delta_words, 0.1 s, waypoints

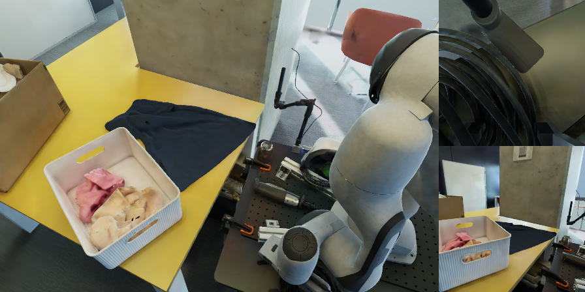R 208 825 206, 15 99 3, -75 9 66, 41. Camera 841, 0 76 65, 100 0 0

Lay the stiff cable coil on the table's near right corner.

R right 3 up 57 away 14 cw 1 close 11
